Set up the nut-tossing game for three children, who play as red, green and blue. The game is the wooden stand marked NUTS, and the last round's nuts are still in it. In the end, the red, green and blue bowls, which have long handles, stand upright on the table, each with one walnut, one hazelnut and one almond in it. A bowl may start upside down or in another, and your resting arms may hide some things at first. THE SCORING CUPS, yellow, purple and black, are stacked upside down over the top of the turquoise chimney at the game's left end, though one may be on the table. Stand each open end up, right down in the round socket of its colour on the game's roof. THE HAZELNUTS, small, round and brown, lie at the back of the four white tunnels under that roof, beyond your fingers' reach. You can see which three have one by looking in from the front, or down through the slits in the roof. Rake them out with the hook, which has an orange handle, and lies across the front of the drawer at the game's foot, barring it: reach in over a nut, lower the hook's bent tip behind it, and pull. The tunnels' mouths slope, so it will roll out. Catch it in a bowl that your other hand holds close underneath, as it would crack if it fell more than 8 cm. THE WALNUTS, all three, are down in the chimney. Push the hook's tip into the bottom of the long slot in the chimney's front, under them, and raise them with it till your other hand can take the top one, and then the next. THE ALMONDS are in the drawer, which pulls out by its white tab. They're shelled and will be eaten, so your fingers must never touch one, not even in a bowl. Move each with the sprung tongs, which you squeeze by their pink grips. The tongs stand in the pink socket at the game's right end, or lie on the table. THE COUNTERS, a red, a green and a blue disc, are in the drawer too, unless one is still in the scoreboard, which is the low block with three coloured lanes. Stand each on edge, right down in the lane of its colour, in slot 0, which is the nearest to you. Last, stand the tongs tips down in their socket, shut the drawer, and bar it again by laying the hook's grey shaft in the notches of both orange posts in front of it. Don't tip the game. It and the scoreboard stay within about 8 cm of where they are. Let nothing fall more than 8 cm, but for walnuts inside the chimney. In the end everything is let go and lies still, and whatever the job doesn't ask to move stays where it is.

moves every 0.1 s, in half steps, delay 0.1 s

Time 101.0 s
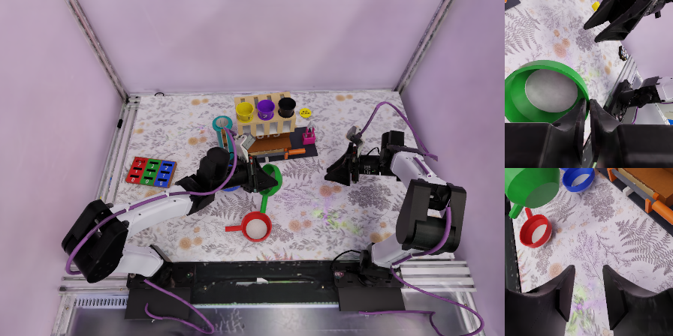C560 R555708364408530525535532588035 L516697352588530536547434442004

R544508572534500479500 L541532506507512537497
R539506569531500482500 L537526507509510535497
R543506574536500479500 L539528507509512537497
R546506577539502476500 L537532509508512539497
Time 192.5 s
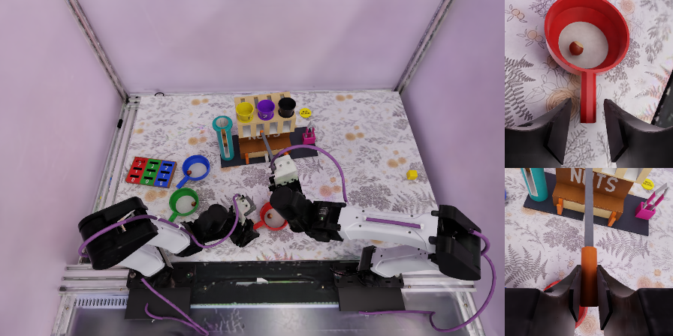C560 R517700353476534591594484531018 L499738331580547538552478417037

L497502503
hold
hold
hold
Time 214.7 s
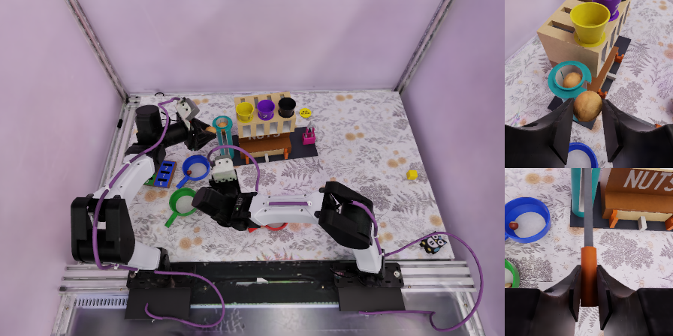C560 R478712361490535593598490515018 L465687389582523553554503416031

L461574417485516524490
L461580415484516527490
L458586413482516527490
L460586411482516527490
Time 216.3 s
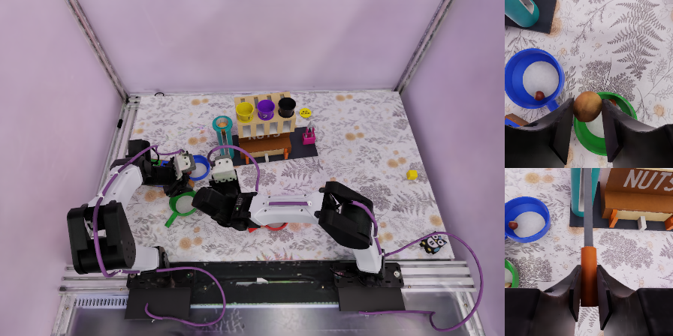C560 R478712361490535593598490515018 L448720362572563529532506405031

L488540460485502506490
L488538460485502506490
L490538459483502504490
L490538457483502504490
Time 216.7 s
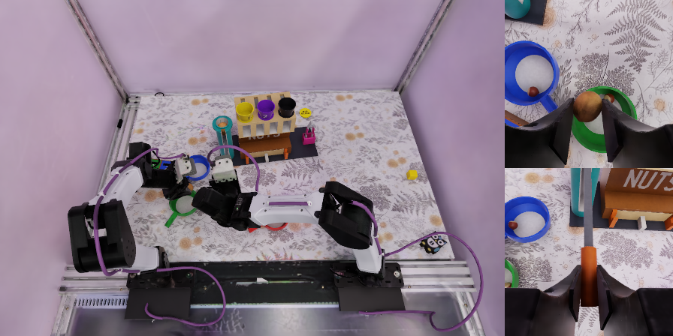C560 R478712361490535593598490515018 L447722361570566527531506405031

L492534461484500504490
L495528462486500501490
L496524466486500501490
L497520470488500501490
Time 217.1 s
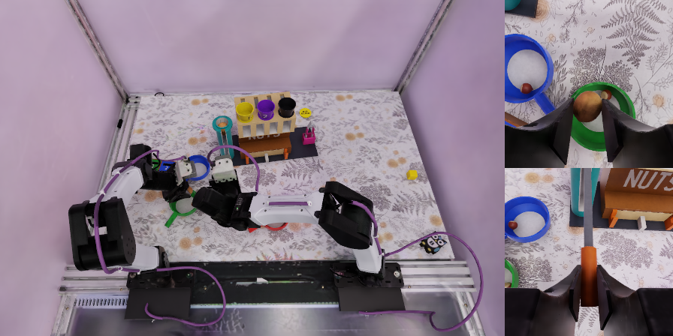C560 R478712361490535593598489515018 L446724360570567526530505405031

L497518470488500501490
L499518469487500499490
L499516471489500498490
L499512478491500498490
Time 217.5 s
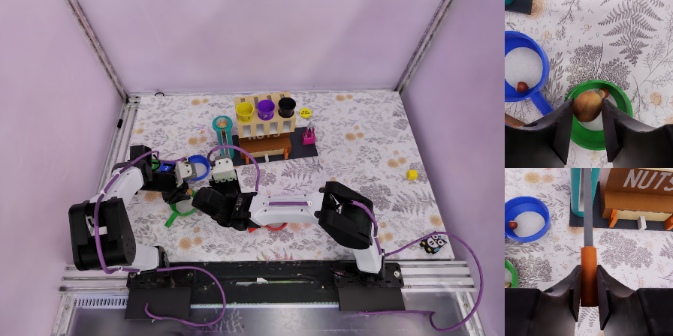C560 R478712361490535593598489515018 L446726358569568523530502405031

L499506488
hold
hold
hold
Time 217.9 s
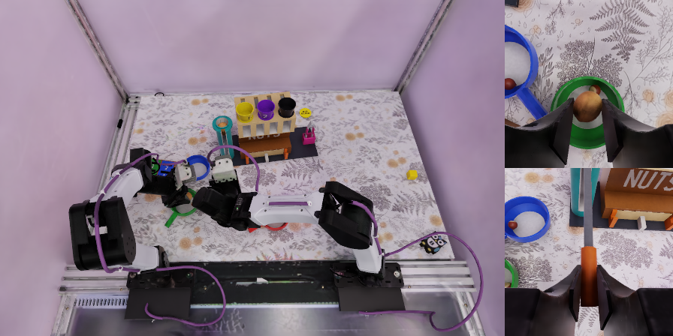C560 R478712361490535593598489515018 L446727356570568522530500405031

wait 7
R502486501500490502490 L479514497498500515490
R507474504500480502490 L454528491493500531490
R518464506500474502490 L445540495494498536490
R520438507502472508490 L447544501496498536490
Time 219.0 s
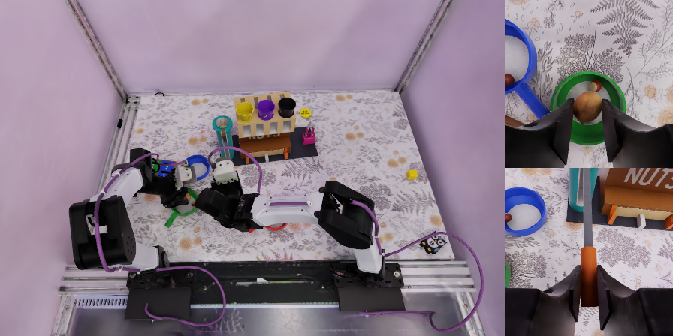C560 R481715361488537592597485519018 L443729355566572521530500405031

R511420510505482513490 L467544498496500524490
R504420509508492515490 L482546492495500512490
R496430509510498514490 L490532494498500507490
R494444508508500515490 L494518499
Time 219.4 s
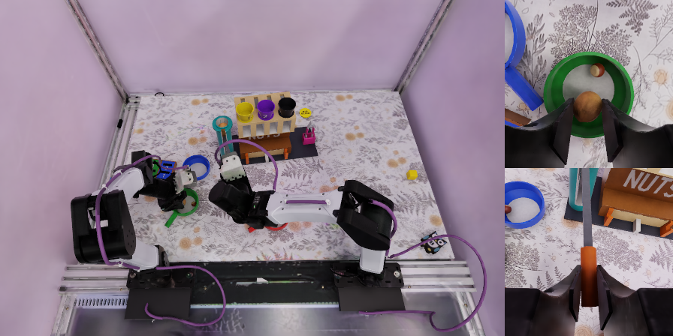C560 R484711361480539590595485528018 L439736353559579517530497405031

R493448506508500515490 L494506508505500505514
R491450506508500515490 L494502508505500505509
R493450506508500515490 L495502505503500505508
R493450506508500515490 L495502503
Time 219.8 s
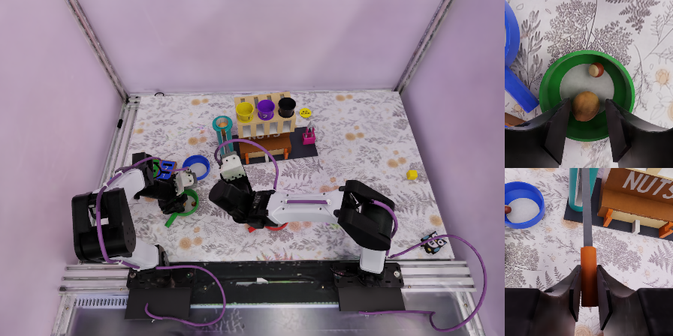C560 R484711361480539590595484528018 L439736354559579518531499405040

R491452506508502515490 L497502503
R491462504505502513490 L498502500
R493480504504502507490 L498500500
R494492501
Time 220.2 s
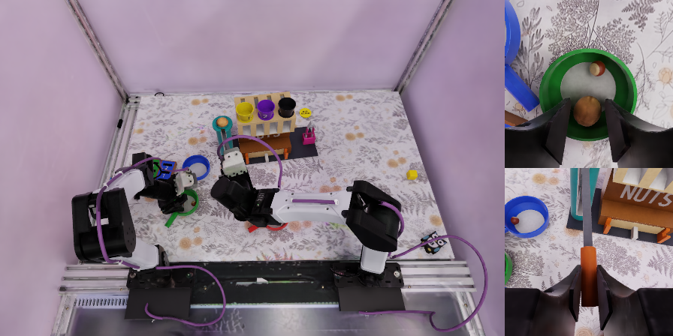C560 R484705361478536591595489527018 L439737354558580518531499405040

R494496501 L502476489496500499500
R494496501 L504454476489500498500
R494498501 L505432488495500497500
R494498501 L506414507501498496500
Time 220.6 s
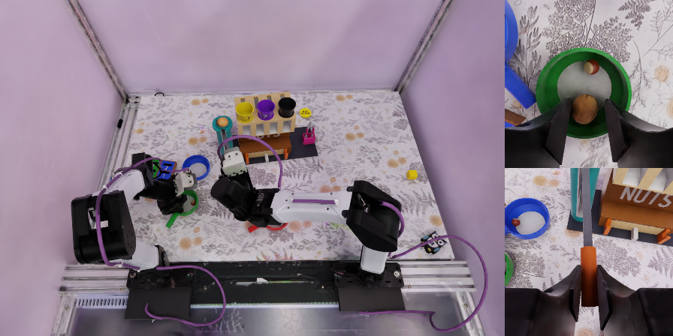C560 R484705362478536591596489527018 L439734352557580517531498405040

R496498501 L517412535507496488524
R498502499 L531418550510492481524
R498506499 L544424561512490472518
R498508499 L545438549510492473500
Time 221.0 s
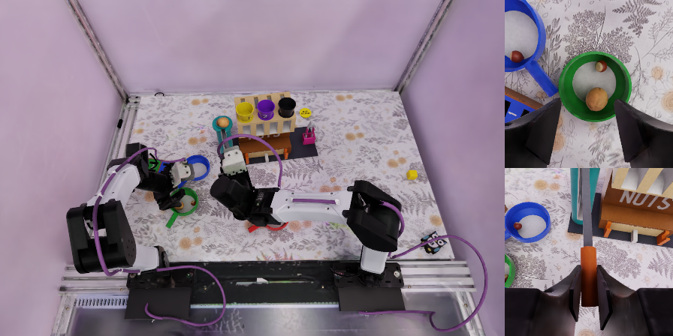C560 R483704362478535591596490527018 L439724357558578523534502406063

R498508499 L549434558513492468500
R500508498 L552428568514490466500
R500508498 L557416581519490460500
R500508498 L550428570516492465500
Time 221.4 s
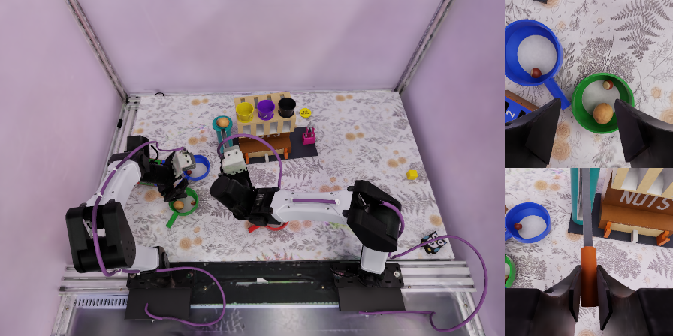C560 R483704362478535591596490527018 L444717364564571529539503408063

R500508498 L550428570516492465500
R500508498 L552424570516492463500
R500508498 L557414581519492460500
R500508498 L551418574518494465500
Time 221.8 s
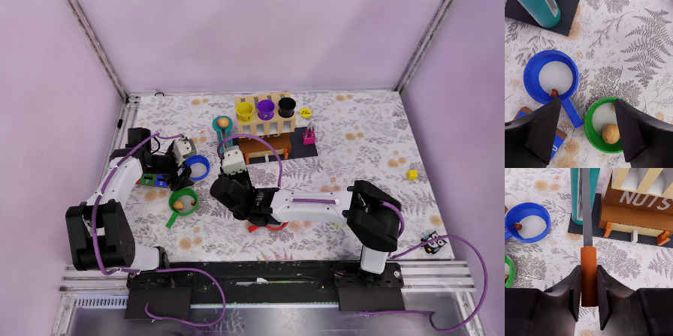C560 R483704362478535591596490526018 L449711371570562536544503410063

R500506500 L550416576518492465500
R500504500 L550412576518492463500
L553406584521492460500
L547414573521494466500
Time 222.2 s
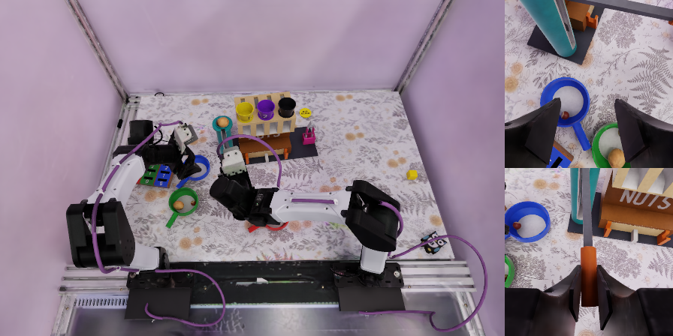C560 R483704362479535591596489526018 L454704379574550544550502413063

L545410575521494468500
L546406579523492468500
L548400587524490465500
L538414571522494472500
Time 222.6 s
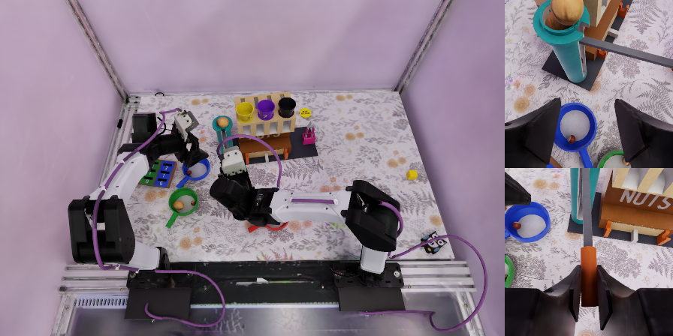C560 R483704362479535591596489526018 L460697388577539551555501417063

L538410571524494471500
L541406574526494471500
L548402577528494471500
L538410569525494475500
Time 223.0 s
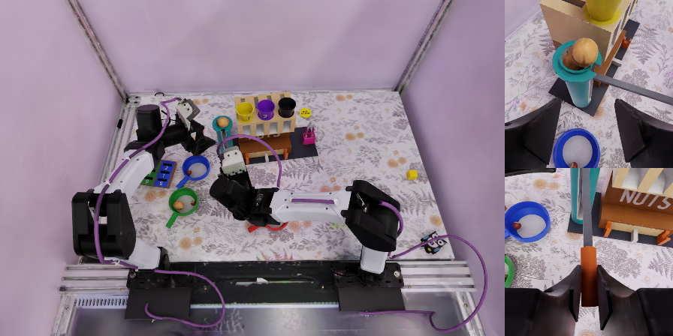C560 R483704362479535591596489526018 L465690395579527556558498419063

L535434559522496482500
L529454553520496489500
L528472549517498494500
L523478544514496497500
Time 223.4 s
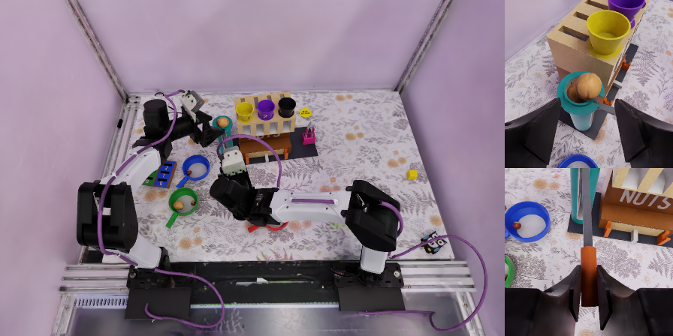C560 R483704362479535591596489526018 L470688400579520557559498419063

L519476536514498497500
L516472533514498497500
L514472532514500497500
L513476530514500497500
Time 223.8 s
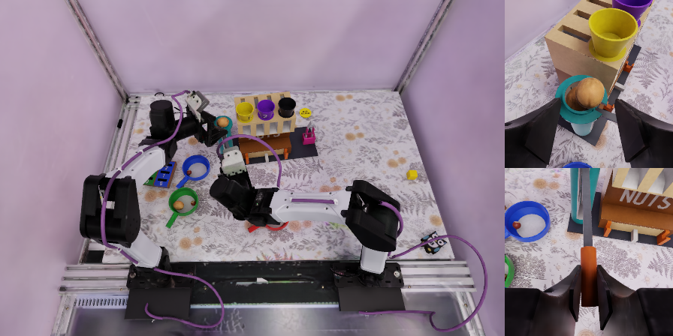C560 R483704362479535591596489527018 L472690401579520558559498419063

L513482528512500497500
L514486525510500498500
L512486522508500498500
L509486520506500499500
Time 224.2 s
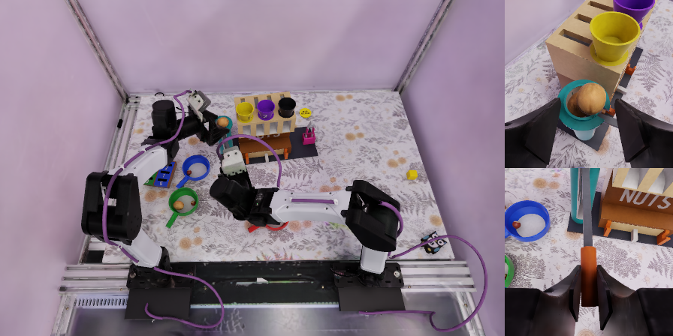C560 R483704362479535591596489527018 L473690403580518558559500419063

L507486519
L507486519
L507486519
L504486517
L504486516
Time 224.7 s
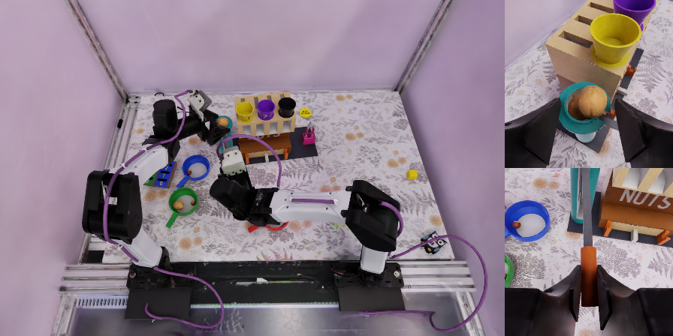C560 R483704362479535591596489527018 L474690404580518558559500419063

L502486510
L501486506
L501488504
L500490502
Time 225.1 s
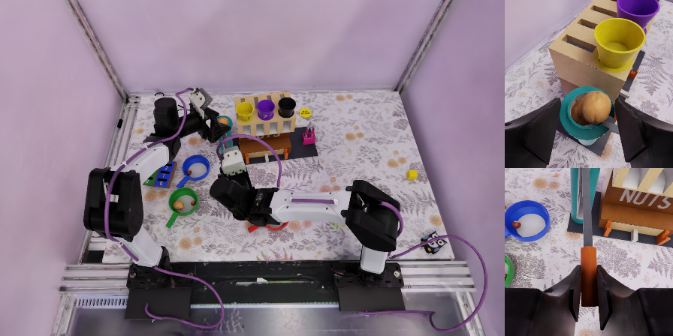C560 R483705362479535591596489527018 L474690405580518558559500419063

L500492502
L500494500
L500494500
L500496500
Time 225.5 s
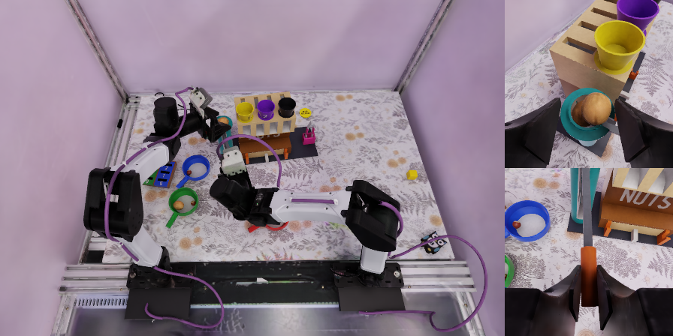C560 R483705362479535591596489527018 L474689405580517558559500419063

hold
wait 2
L502498493
L508496490502502500500
L511496485
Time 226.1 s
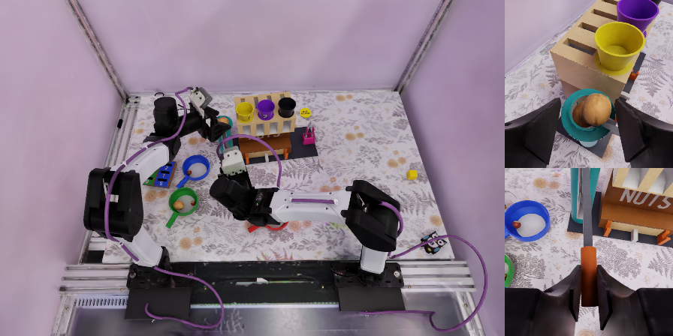C560 R483705362479535591596489527018 L475689405580517558559501419063

L507496486
L503500487
L498500490
L497500488
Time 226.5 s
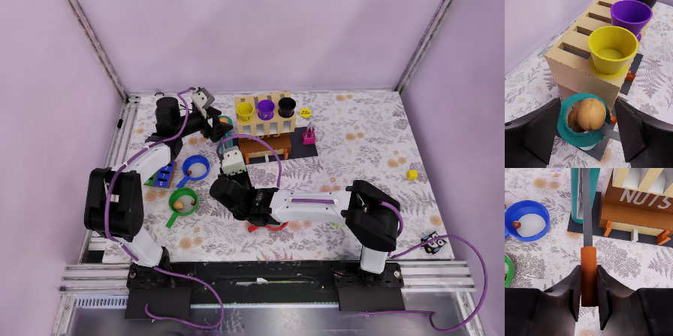C560 R483705362479535591596489527018 L476688405581516557558501418063

L497502488
L497502488
L497502488
L498508490
L499510494
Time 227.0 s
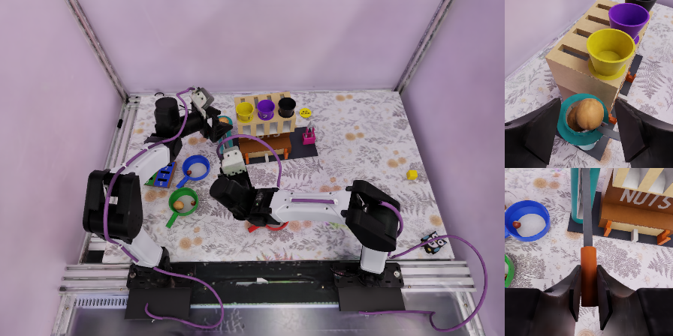C560 R483705362479535591596489527018 L476687404580515557558502418063

L500510498
L500506500
hold
L500504500
L500504500
L500504500
L500504500
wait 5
L500506500
L500510502496502501500
L500510502
L500508502
L502508501
L502508501
L502508501
L502508501
L502506501
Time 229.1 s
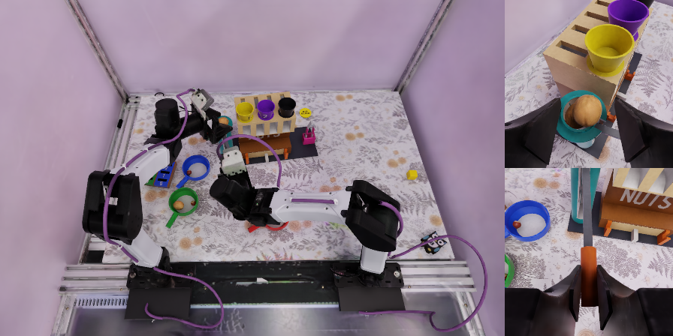C560 R483705362479535591596489527018 L476689403580516557558501419063

hold
hold
hold
hold
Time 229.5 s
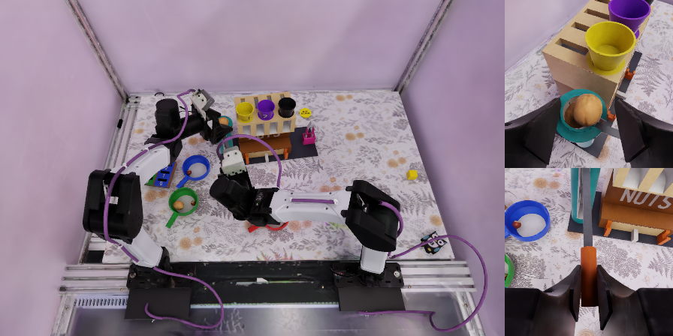C560 R483705362479535591596489527018 L476689404580517557558501418063

hold
L501496498
L501496498
L501496498
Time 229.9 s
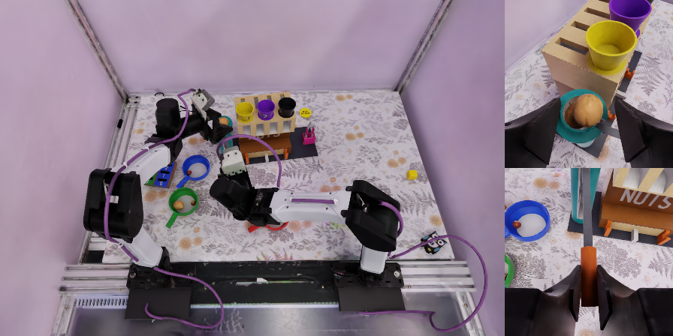C560 R483705362479535591596489527018 L476690404580518557558500418063

L501496498502500500460
L501496498502500500460
L504496493500504498460
L504496493500504498460
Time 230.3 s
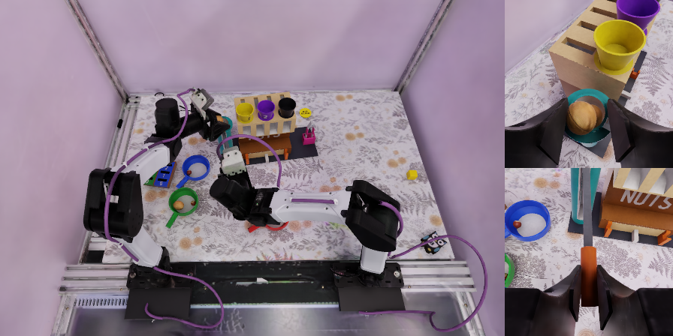C560 R483705362478535591596489527018 L475690405579518558559502419046

L504496493500504498460
L504496493500504498460
L504496493
L504496493
L504496493
L504496493
L504496493
L502496493
L502496493
L502496493
L504496493
L504496493
L502496493
L502496493
L502496493
L504496493500502498515
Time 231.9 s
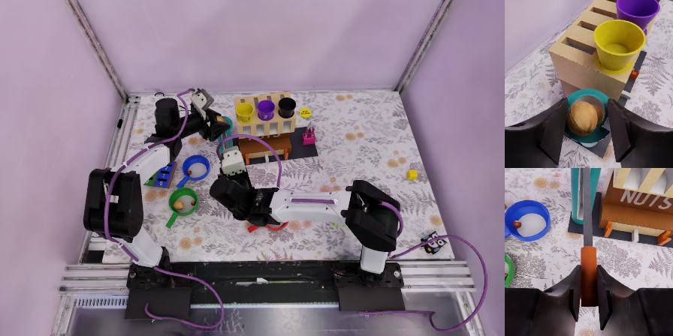C560 R483705362478535591596489527018 L475690405579518558559502419046

L504496493500502498515
L502496493500502498515
L497498503
L495498505
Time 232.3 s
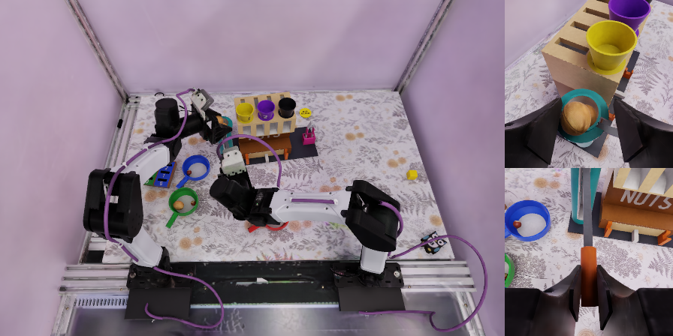C560 R483705362478535591596489527018 L476689403581517556557499418061

L495498505
L495498505
L495494505
L495490505
L495490505
L495490505
L495492505
L494498510502494501500
L490512517499492504500
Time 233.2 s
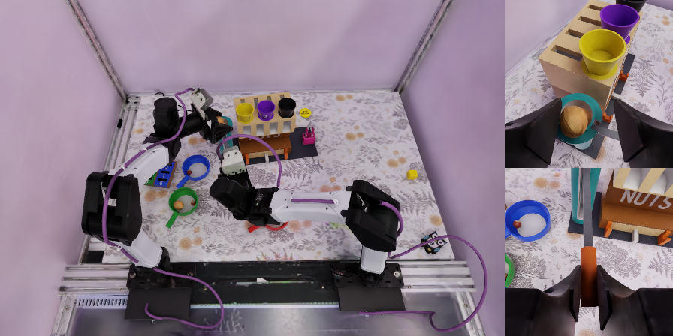C560 R483705362478535591596489527018 L477686401583515554555500416061

L488518519499492504500
L490518519499492504500
L492516516499492502500
L495516514499494502500
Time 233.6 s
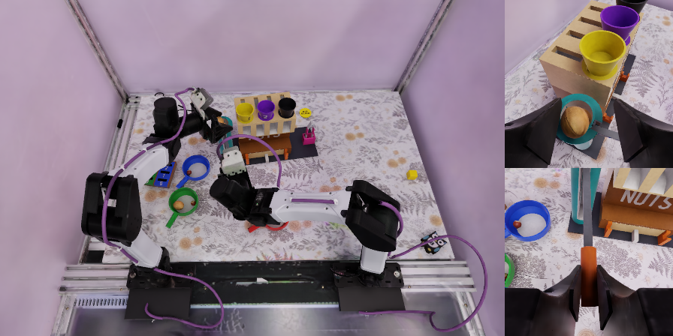C560 R483705362478535591596489527018 L476687402582516555556500417061

L497510511
L498502507
L499498502
L500494502
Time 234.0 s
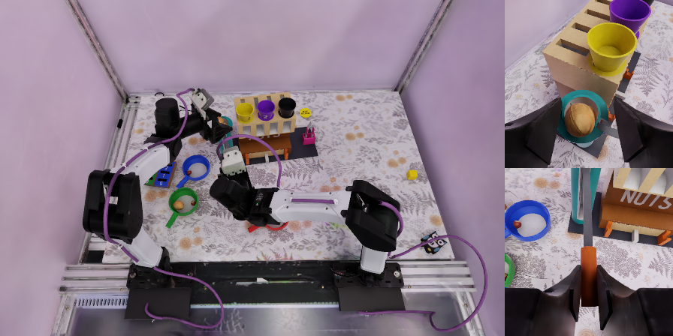C560 R483705362478535591596489527018 L476689403581517557558499418061

L502494500
L502494500
L502494500
L500494500
L500494500
L500496500
L502496500
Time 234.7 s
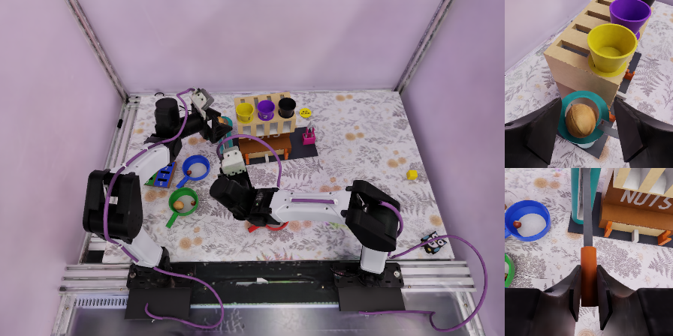C560 R483705362478535591596489527018 L476688404580517557558501418061

L502496500
L495498497
L491498496500498500500
L486500495
L482500494498496500500
L482500494
L484500494
L486500493
L486500493
L488500493
L488500493
L490502492
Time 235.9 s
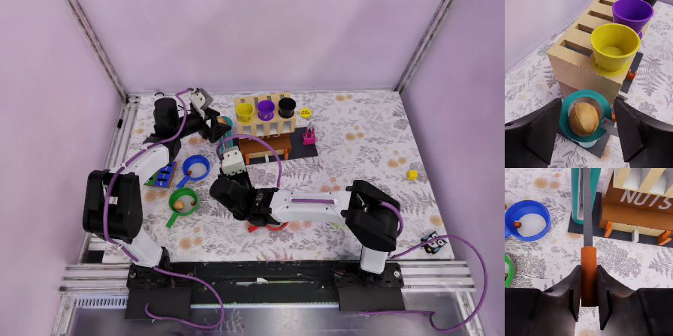C560 R483705362478535591596489527018 L475688404580517558558501419061

L492504492
L496508493
L499510496
L501506498
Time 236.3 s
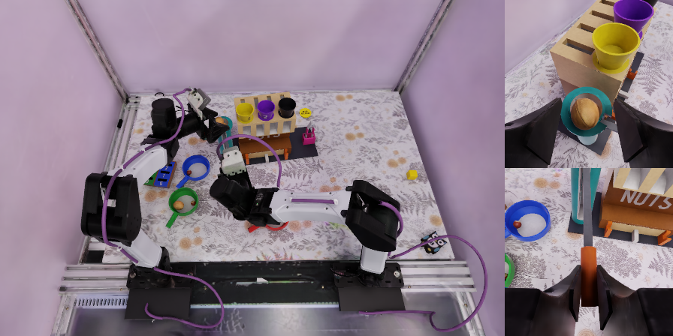C560 R483705362478535591596489527018 L473688403579517558559500419061

hold
hold
hold
hold
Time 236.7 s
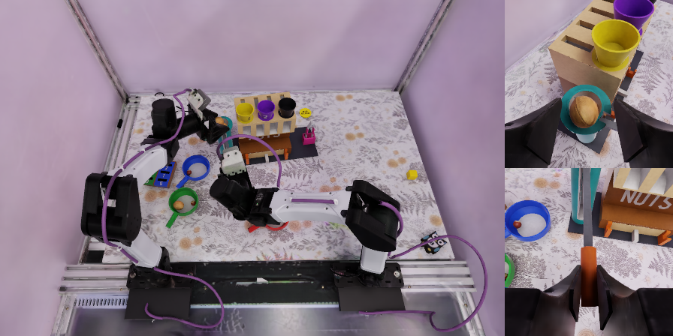C560 R483705362478535591596489527018 L473688403579518558559500419061

L500500500502500500460
L502500500502500500460
L502500500502500500460
L500498500502500500470
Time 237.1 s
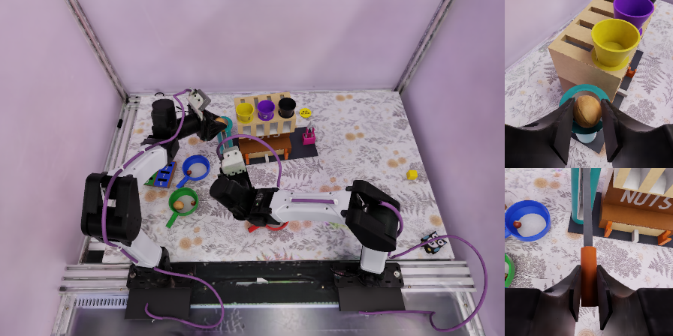C560 R483705362478535591596489527018 L473689403579518558559500419030

L500498500502500500471
L500498500500500500471
hold
hold
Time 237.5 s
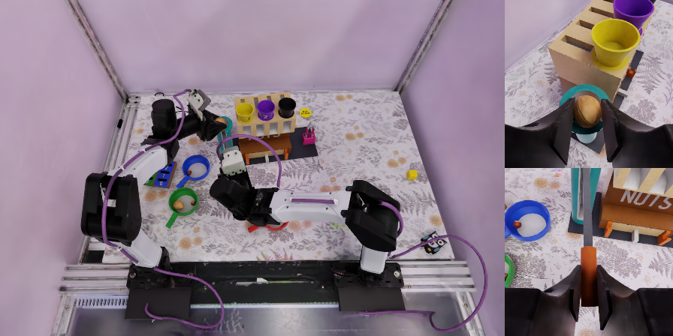C560 R483705362478535591596489527018 L473689403579517558559500419030

L501486496496502501490
L500474490492502502490
L498458476494506508490
L499444461495510512490
L495468446496514517490
L490498434497516519490
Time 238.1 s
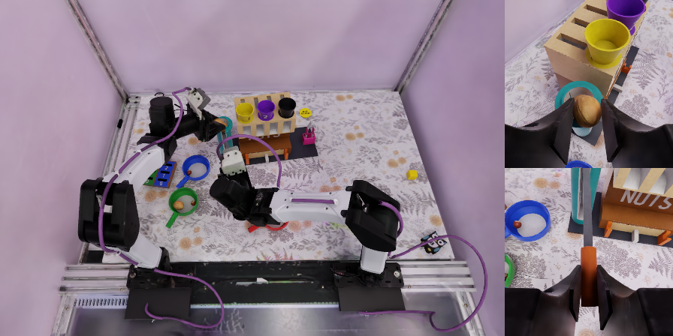C560 R483705362478535591596489527018 L473684398580522556558500418030

L488534427491518521490
L480568435485518522490
L470594444480520526490
L464602453480518526490
